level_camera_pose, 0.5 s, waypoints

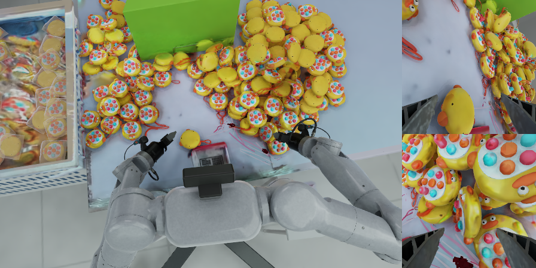R 315 1125 354, -37 79 49, 89 46 -7, 58. L -137 1125 350, 52 47 71, 56 -82 13, 70. Camera 1224, -1 95 31, 100 1 0
R579781338463579549589546493058 L466781338552547571556418513070

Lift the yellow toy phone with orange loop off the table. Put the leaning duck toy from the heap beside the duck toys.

R579781338463579548589546493054 L472790328565544562532410530068
